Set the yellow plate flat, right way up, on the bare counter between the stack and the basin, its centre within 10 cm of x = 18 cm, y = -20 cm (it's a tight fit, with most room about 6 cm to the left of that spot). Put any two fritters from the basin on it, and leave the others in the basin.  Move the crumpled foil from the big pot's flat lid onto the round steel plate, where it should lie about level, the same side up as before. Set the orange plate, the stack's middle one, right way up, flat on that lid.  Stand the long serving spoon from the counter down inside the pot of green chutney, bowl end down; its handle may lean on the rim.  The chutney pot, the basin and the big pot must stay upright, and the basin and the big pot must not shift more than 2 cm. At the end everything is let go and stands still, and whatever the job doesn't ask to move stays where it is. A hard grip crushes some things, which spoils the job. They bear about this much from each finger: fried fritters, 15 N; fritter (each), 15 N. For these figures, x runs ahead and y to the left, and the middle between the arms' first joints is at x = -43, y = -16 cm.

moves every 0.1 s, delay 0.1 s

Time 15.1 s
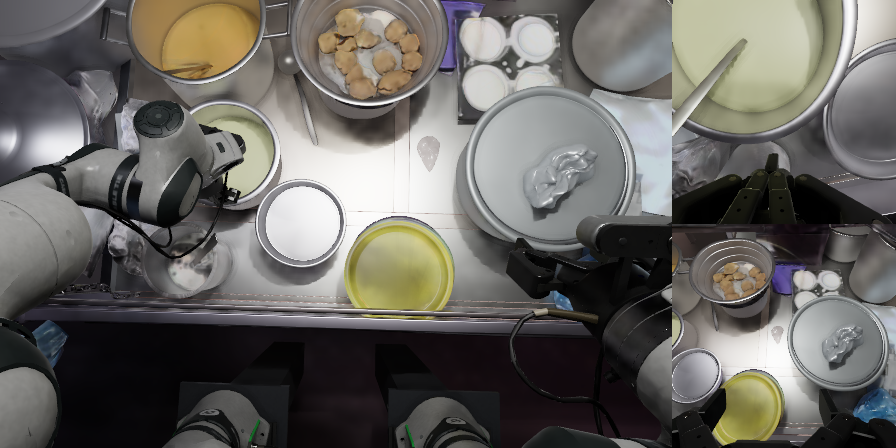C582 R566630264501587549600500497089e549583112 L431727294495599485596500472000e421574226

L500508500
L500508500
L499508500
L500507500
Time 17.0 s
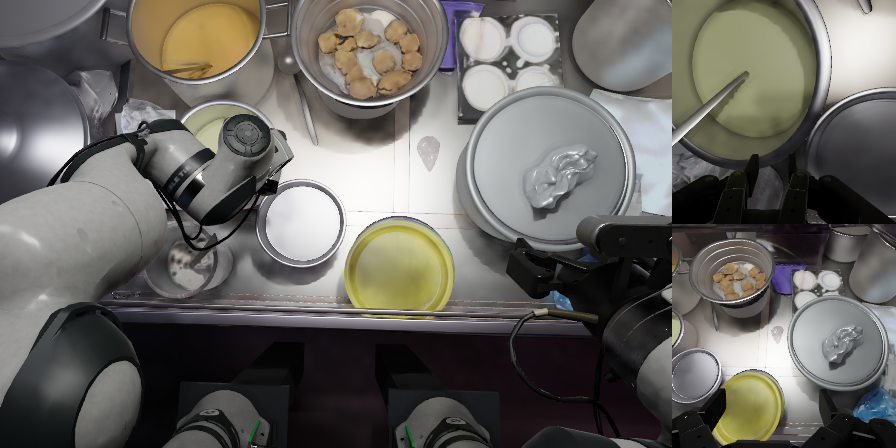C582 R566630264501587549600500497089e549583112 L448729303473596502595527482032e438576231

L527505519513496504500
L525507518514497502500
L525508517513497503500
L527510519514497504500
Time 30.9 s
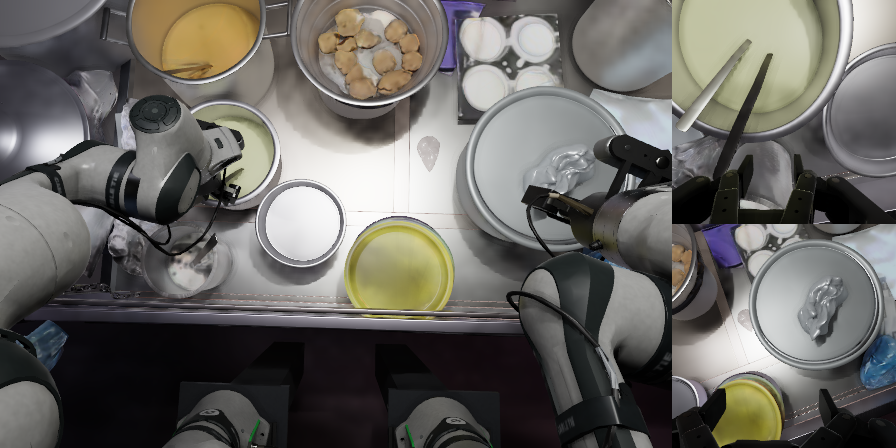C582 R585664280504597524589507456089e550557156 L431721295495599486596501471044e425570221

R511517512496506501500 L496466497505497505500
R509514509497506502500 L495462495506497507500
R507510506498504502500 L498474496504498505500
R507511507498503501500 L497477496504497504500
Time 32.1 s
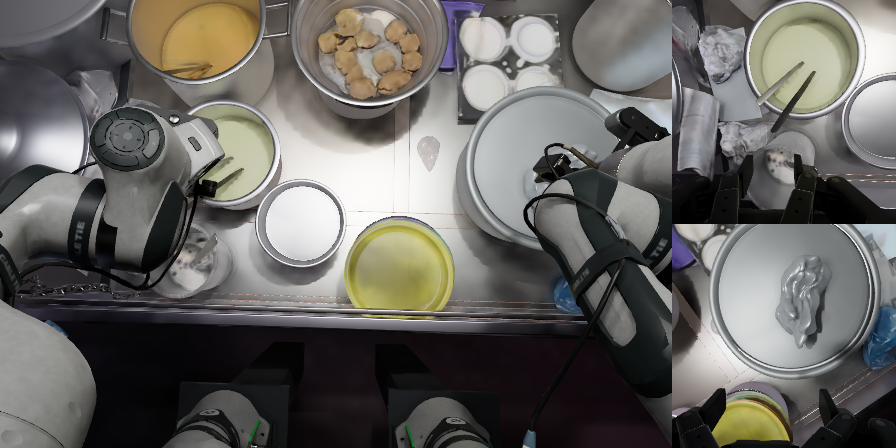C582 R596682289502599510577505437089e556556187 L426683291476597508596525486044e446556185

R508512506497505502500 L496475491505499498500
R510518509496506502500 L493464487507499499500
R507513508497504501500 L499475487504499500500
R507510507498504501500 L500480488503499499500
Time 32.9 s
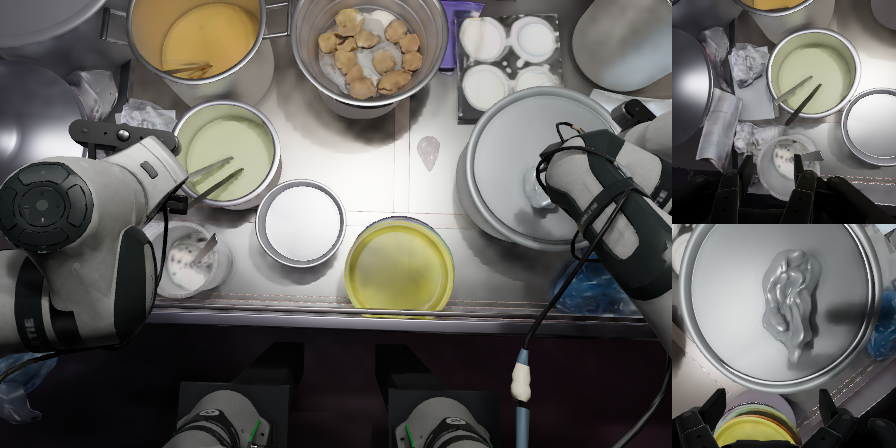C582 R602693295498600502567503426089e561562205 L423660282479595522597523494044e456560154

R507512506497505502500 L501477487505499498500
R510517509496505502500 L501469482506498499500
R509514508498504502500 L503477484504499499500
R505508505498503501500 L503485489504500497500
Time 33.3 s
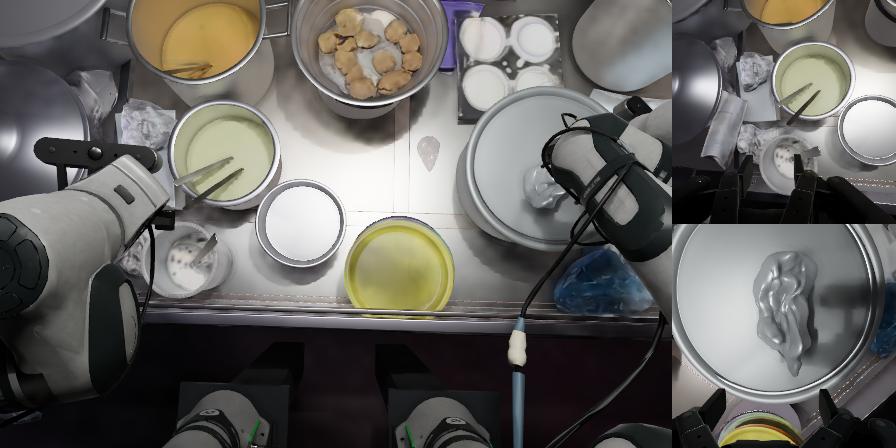C582 R606699298496600498563502422089e563565211 L423650277479594529597522497044e457565142

R504505504498503501500 L503488492504501495500
R505508505498503501500 L503486490504502496500
R505508505499503501500 L504489491503501497500
R503505503 L503493493502501497500
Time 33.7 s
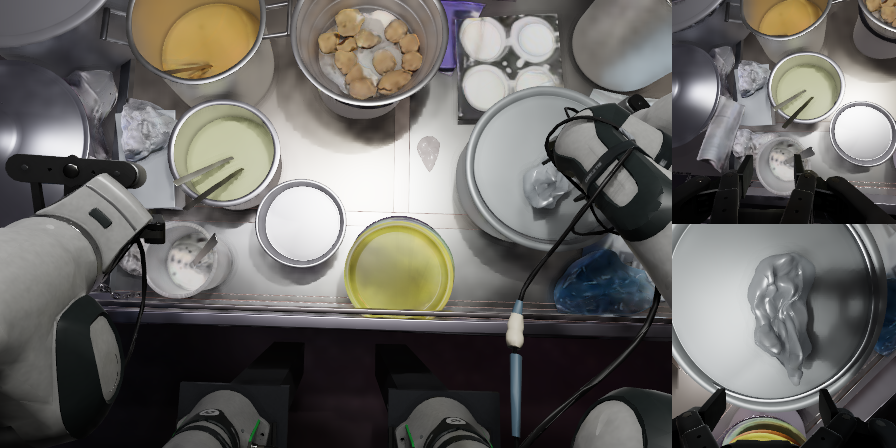C582 R607702299494600496559501419089e564568215 L424644274485593534599517497044e457569134

R503503503499501501500 L502495495502501497500
R502504502 L503494495
R503504503499502501500 L503494495501500498500
R502504502 L502494495501500498500
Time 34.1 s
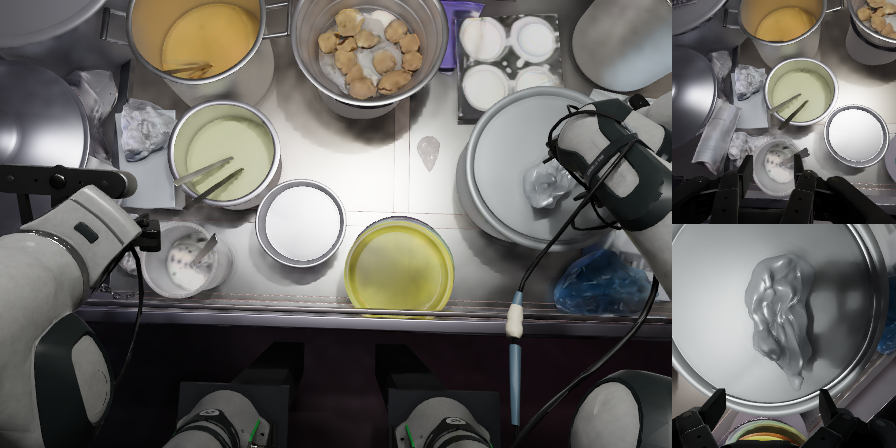C582 R608703300493600496558500418089e565569217 L425642272488592537599514497044e456572130

R502504502499501501500 L501494495502501498500
R501502501 L502497496
L502500498
hold
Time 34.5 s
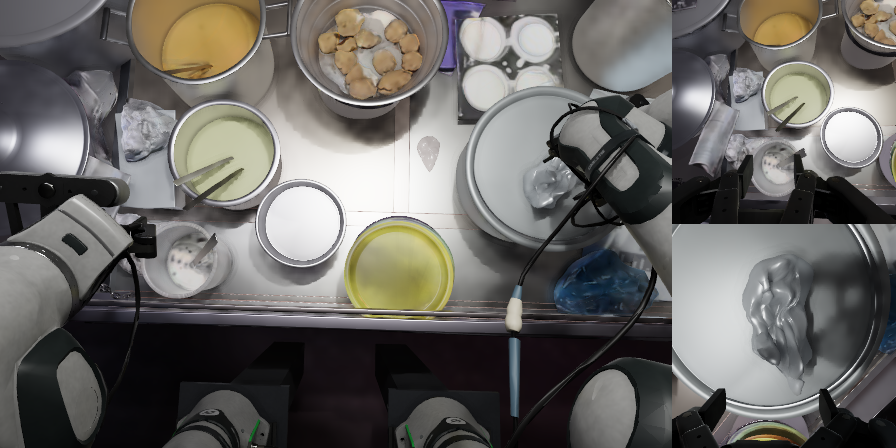C582 R609704301493600495557500418089e565570219 L425640271490592539599512496044e456574128

hold
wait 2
R505505504498500502500 L505488492503501496500
R511511508497501504500 L510476484507502492500
R516515512496501506500 L512469477510503491500
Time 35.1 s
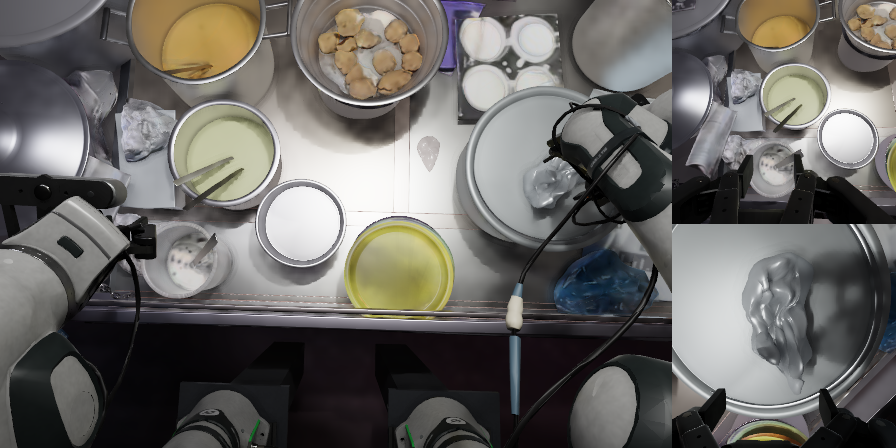C582 R610706302490599493556500417089e567572221 L427635269496590543600507496044e455577124

R510509508498500504500 L507484485506501495500
R510510510497500505500 L502499496
R514515512495500506500 L499503503
R517528512495500506500 L499499502
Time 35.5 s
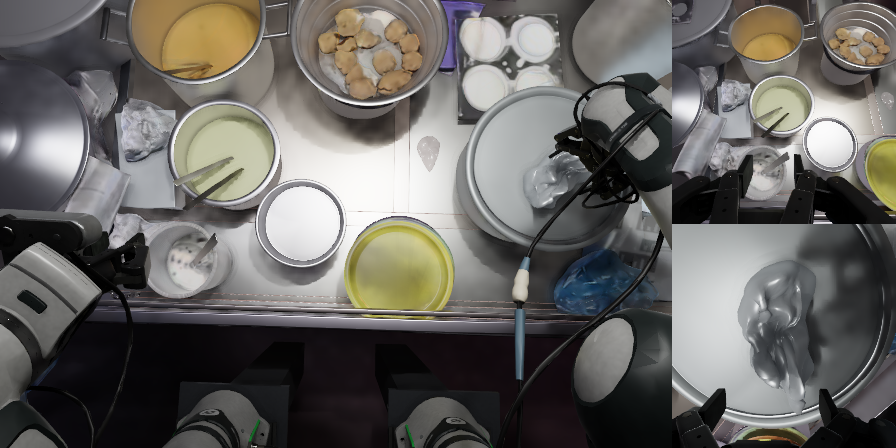C582 R615711305482598487556500417089e572580228 L429632265500588548600503495044e454585116

R512531509498500504500
R500517504
R498511502
R499513500
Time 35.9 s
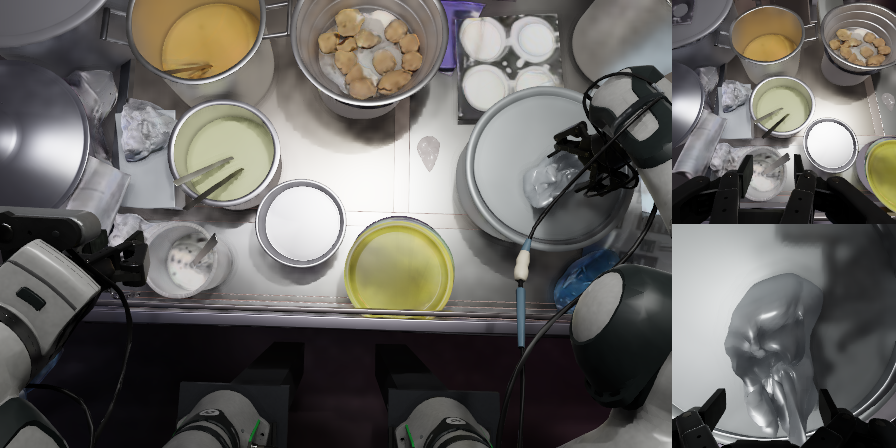C582 R618720307478597485556500417089e577589234 L429631265500588548600503495044e454584116

R499518499
R499515500
R500508500
R500506501
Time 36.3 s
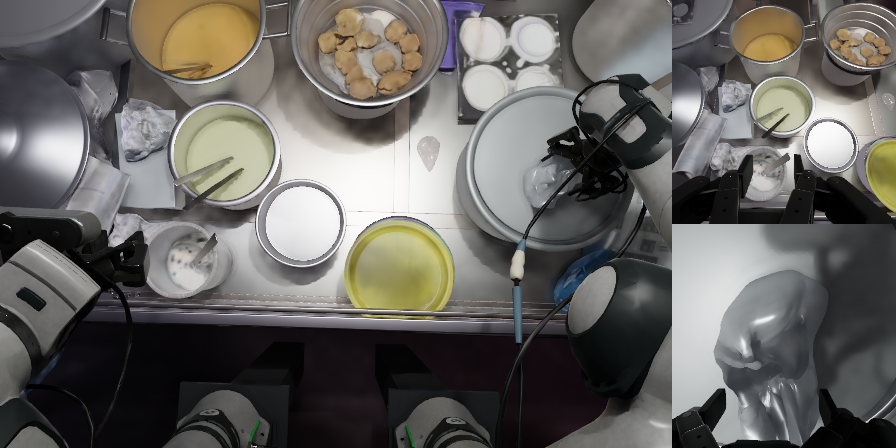C582 R617725306478597485556500417089e577591236 L429631265500588548600503495044e454584116

R500508501
R500510501
R501509501
R501506501
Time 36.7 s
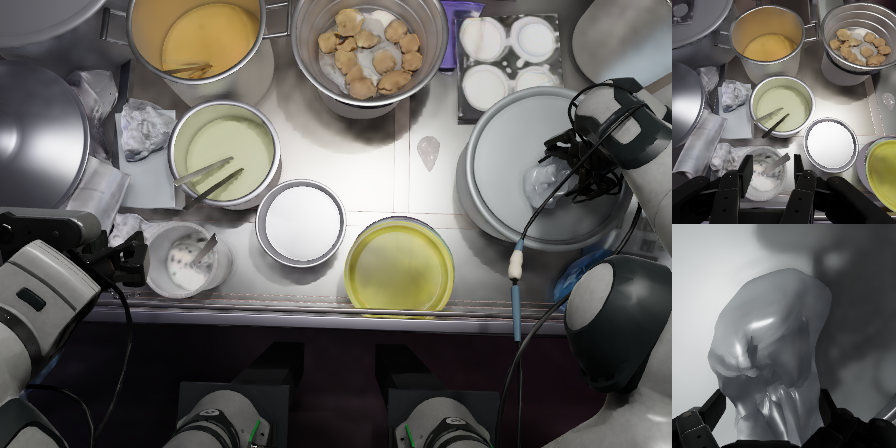C582 R617729306478597485556500417089e577592236 L429631265500588548600503495044e454584116

R501503501500500500460
R501501501500500500460
R501501501500500500460
R500502501500500500460
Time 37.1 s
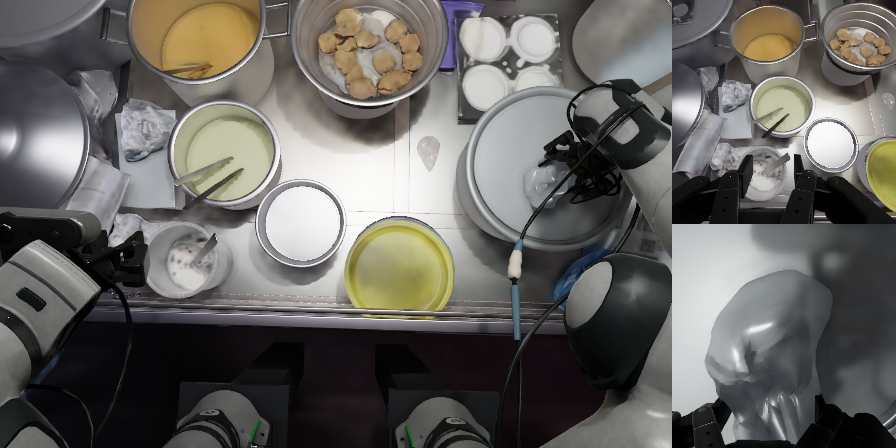C582 R617729306478597485556500417065e578592237 L429631265500588548600503495044e454584116

R500502501500500500460
R500502500500500500460
R500502500500500500460
R500501500500500500460
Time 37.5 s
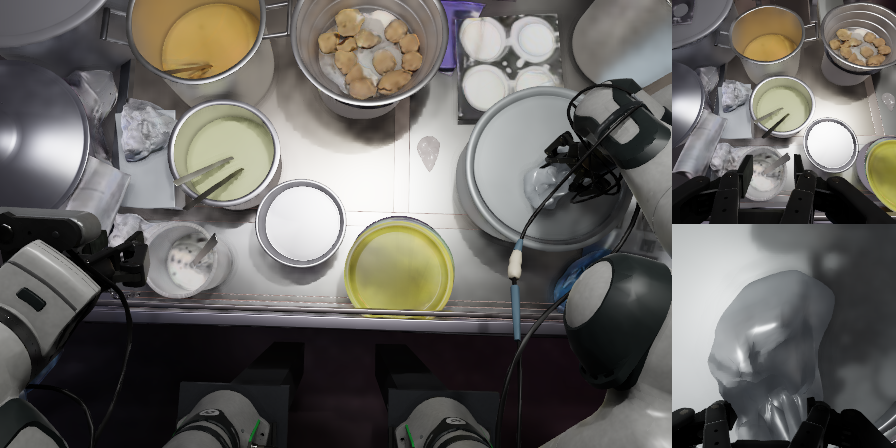C582 R617729307478597485556500417061e577592236 L429631265500588548600503495044e454584116

R491487499
R482472497
R471467494
R469474492499498499490
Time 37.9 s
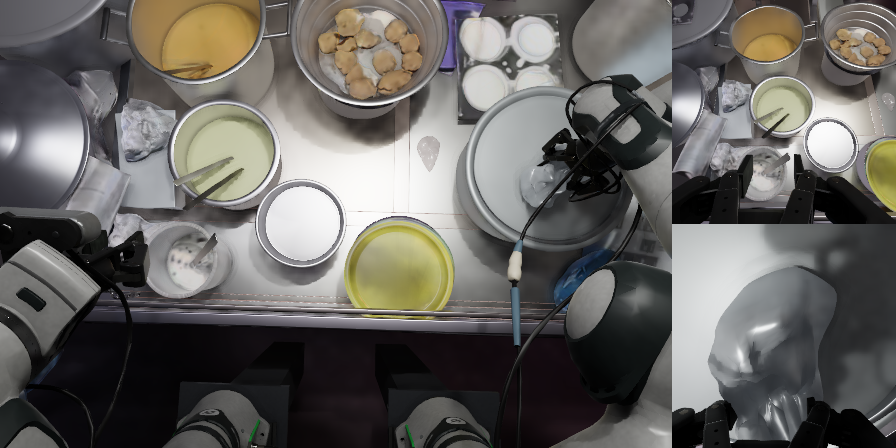C582 R610720306478596486556501417061e575588234 L429631265500588548600503495044e454584116

R483493493
R483499496500498499490
R477499494500498500490
R466498493500497499490
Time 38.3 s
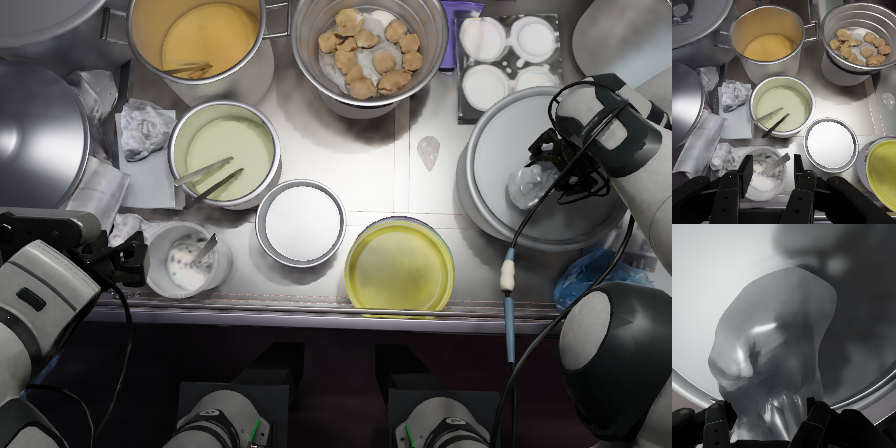C582 R601719304478596484559500419061e570582231 L429631265500588548600503495044e454584116

R465499494501497499490
R469501492500497499490
R470501492500497500490
R469500494500497499490
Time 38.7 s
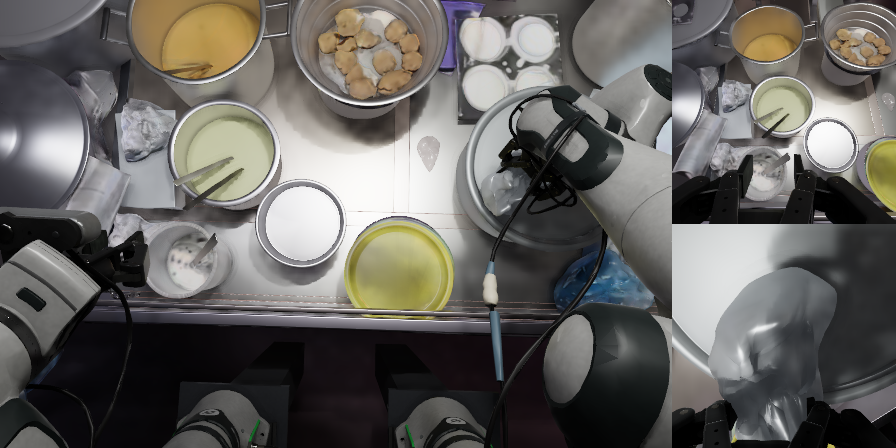C582 R585719301479596483564500423061e564577228 L429631265500588548600503495044e454584116

R467501493501497499490
R468501492500497499490
R469501492500497500490
R469500494500497500490
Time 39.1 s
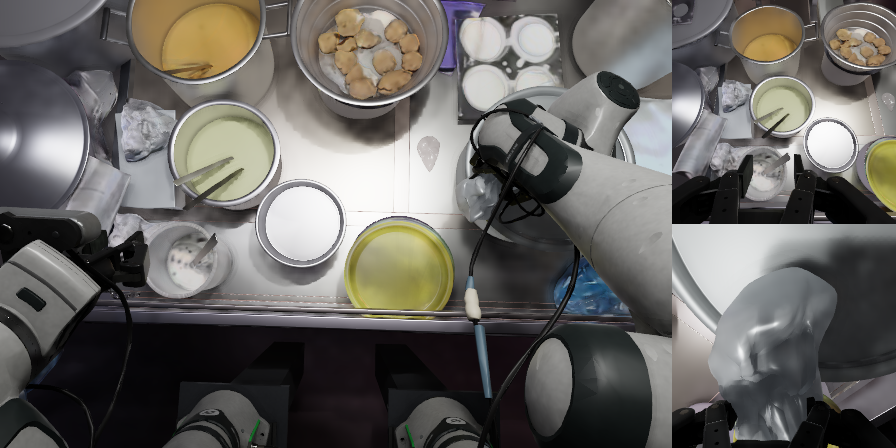C582 R572720299480596482567500426061e560575227 L429631265500588548600503495044e454584116

R469501493501498499490
R468501493501497499490
R467501493500497500490
R468501494500497500490
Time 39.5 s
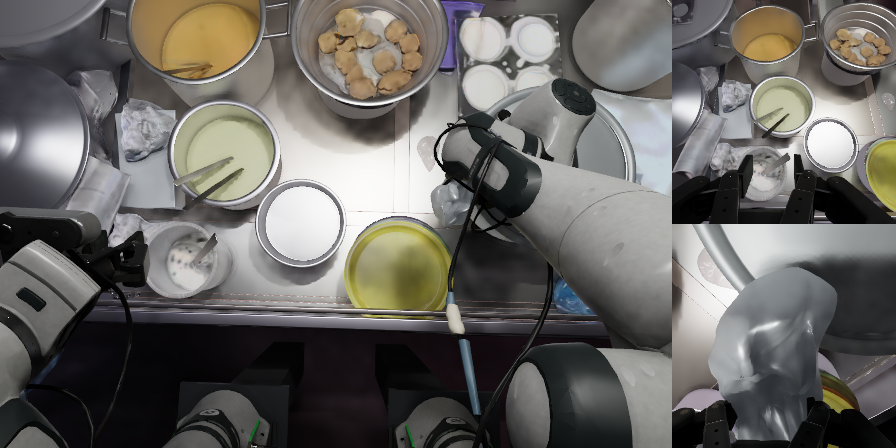C582 R558721296481596481570500429061e555573225 L429631265500588548600503495044e454584116

R469501494
R468501493501498499490
R468501493500497500490
R468502494500497500490
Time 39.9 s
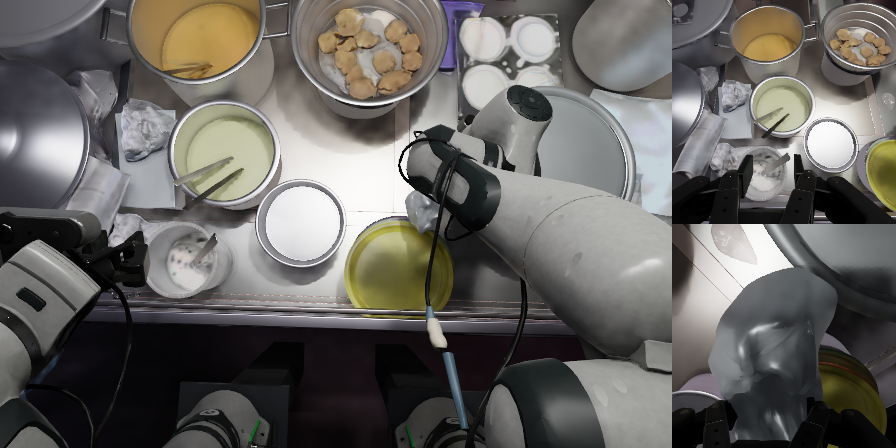C582 R544722294482596480574500432061e551573224 L429631265500588548600503495044e454584116

R469502494500497500490
R468503494501497499490
R468503494501498499490
R468503494500498500490
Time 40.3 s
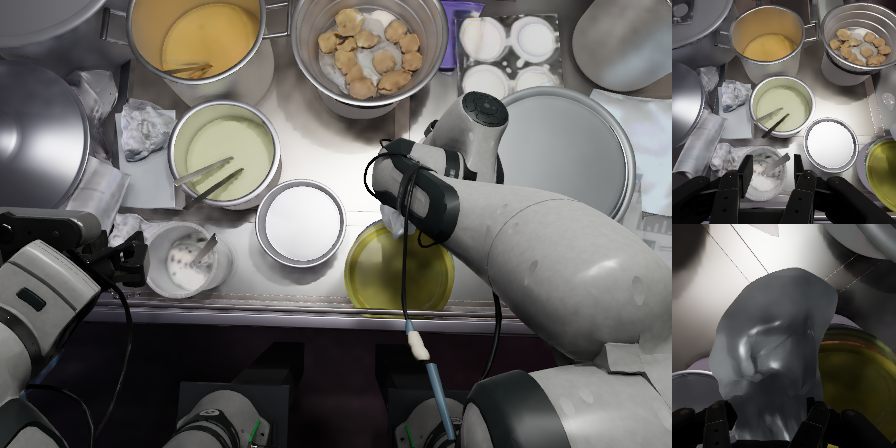C582 R530724291483597480577500436061e547573224 L429631265500588548600503495044e454584116

R469502493500498500490
R469503494500498500490
R468503494501497499490
R468504495
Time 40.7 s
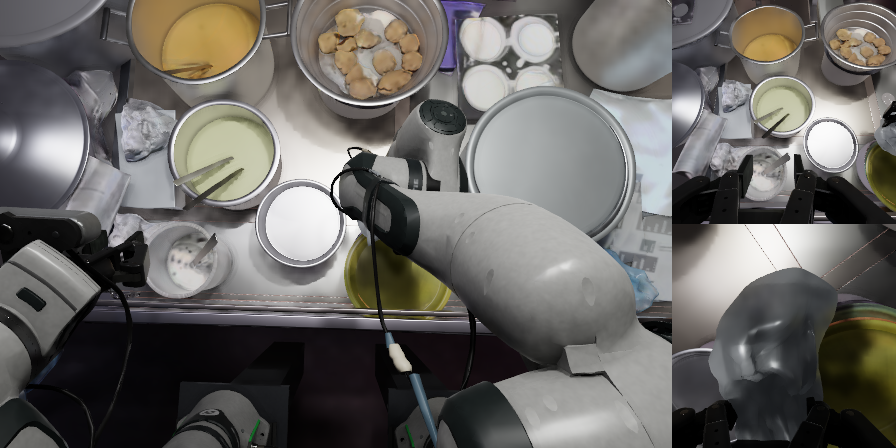C582 R516725288484596479579500439061e542573224 L429631265500588548600503495044e454584116

R469504495500498500490
R469504494500497500490
R469503495500497500490
R468503495
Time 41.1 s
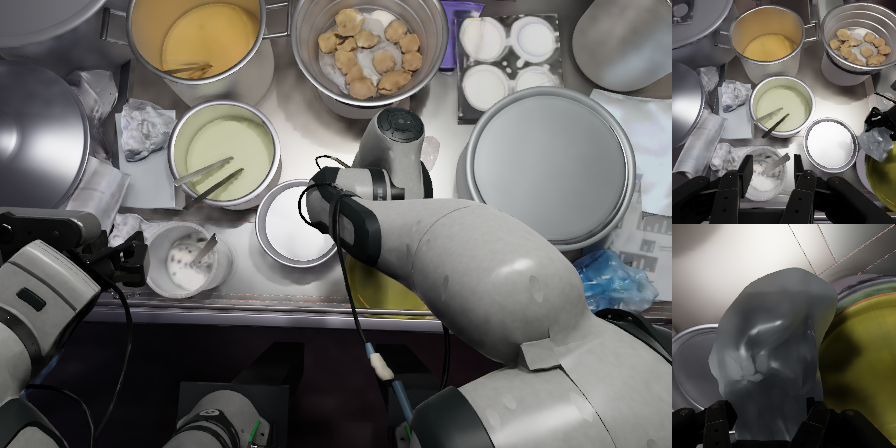C582 R503727286485596478582500442061e537575225 L429631265500588548600503495044e454584116

R468504495500498499490
R469505496501497499490
R469504495501497500490
R470506495500498500490
